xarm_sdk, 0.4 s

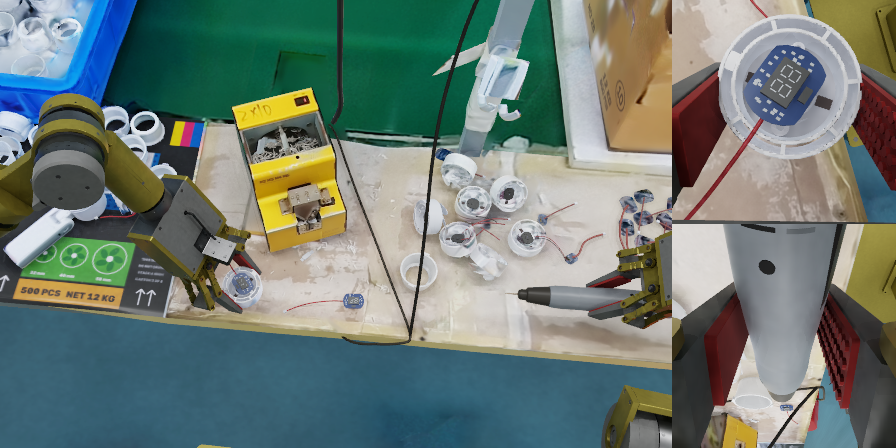R 422 -365 88, 0 46 -89, -100 1 0, 31. L 395 122 66, -11 -40 -91, -96 27 0, 51. Camera 68 -45 947, 45 5 -89, 11 -99 0
right.set_servo_cartesian([422.4, -364.8, 87.8, 179.8, 27.2, -90.4])
right.set_gripper_position(313)
left.set_servo_cartesian([395.4, 122.4, 66.5, -180.0, -24.8, -105.6])
left.set_gripper_position(525)

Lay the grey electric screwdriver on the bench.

right.set_servo_cartesian([420.0, -362.2, 98.6, 179.8, 26.1, -85.8])
right.set_gripper_position(208)
left.set_servo_cartesian([393.8, 118.7, 75.2, -180.0, -24.8, -104.1])
left.set_gripper_position(410)
